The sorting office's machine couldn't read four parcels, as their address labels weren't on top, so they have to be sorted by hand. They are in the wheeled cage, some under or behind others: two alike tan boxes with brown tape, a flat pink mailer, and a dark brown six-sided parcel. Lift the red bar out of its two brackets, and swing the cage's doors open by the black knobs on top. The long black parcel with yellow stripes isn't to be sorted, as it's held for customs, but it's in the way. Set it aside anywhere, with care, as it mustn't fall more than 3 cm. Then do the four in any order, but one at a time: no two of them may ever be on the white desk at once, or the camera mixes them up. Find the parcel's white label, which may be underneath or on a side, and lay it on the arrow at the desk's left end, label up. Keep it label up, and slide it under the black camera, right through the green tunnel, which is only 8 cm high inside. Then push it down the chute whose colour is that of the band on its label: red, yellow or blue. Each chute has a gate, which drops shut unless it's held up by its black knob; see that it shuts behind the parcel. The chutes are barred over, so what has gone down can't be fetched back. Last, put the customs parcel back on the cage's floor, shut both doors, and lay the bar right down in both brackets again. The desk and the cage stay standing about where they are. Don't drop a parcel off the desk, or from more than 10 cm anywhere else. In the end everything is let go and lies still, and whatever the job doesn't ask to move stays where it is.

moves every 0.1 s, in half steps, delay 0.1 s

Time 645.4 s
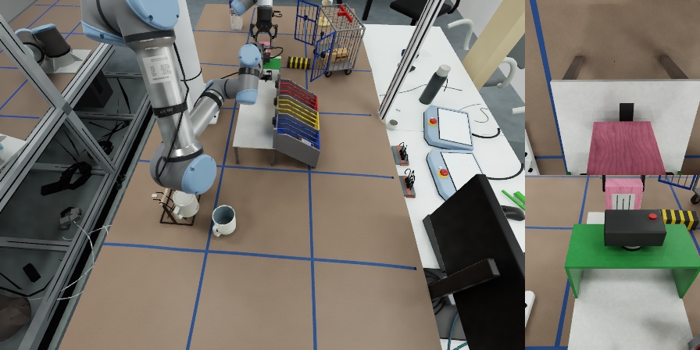C555 R496693517506577564600500492081 L504697592496588453600500492071

L502516502500500500517
L500512502500500500517
L500508502500500500517
L500504502500500500517
L500488502500502500515
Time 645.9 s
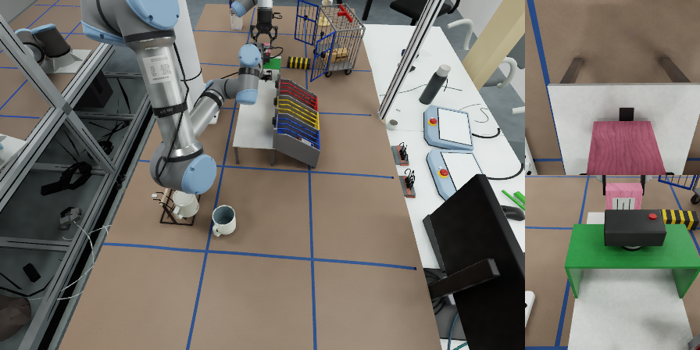C555 R496693517506577564600500492081 L504699593496588453600500492087

L500472500500506500500
L500446500500528500500
L500422498500552500500
L498428496500584500500
L497440494500610500500
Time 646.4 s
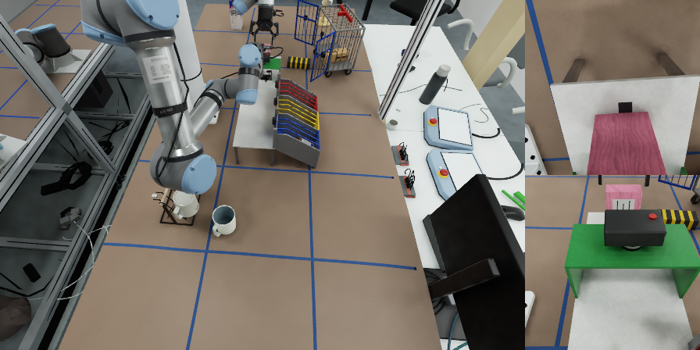C555 R496693517506577564600500492081 L504693593489589455598500478087

L495456495500624500500
L497468494498630500500
L497472494498632500500
L497474494498636502500
L497474494498646502500
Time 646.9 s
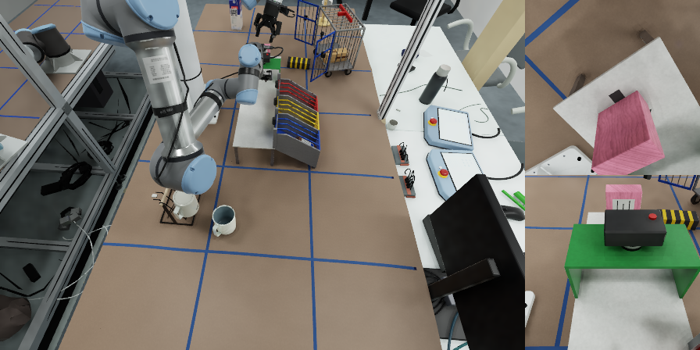C555 R496693517506577564600500492081 L504688592467589469569501428087

L496474497498656502500
L493476495498674502500
L493478493499692504500
L490482487499708504500
L490486483501722506500
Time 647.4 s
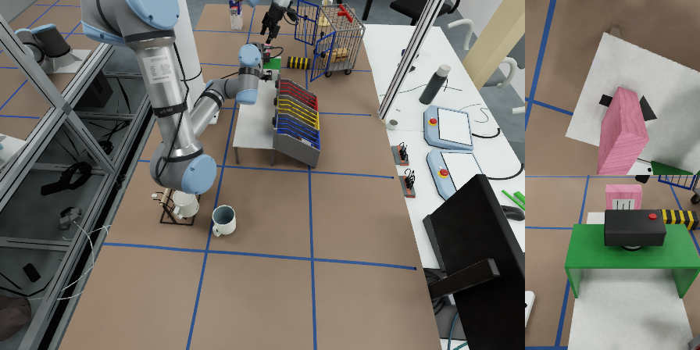C555 R496693517506577564600500492081 L504687591457590493517500402087

L489488479503732508500
L491492477503740508500
L494492472505738507500
L498494470505732507500
L500496470505704505500
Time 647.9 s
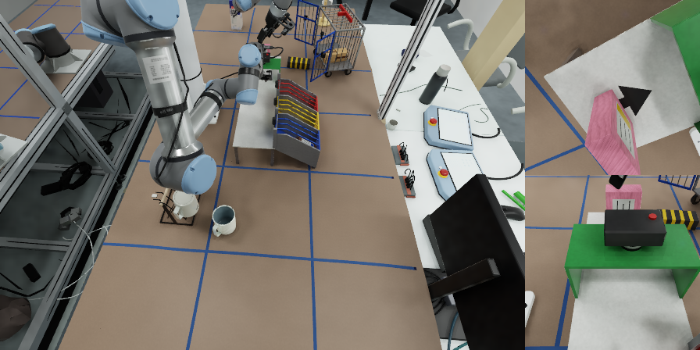C555 R496693517506577564600500492081 L503688589471590532428501431087

L504498469504670503500
L503496473502626502500
L503498479502592502500
L502498484500558500500
L501498490500534500500
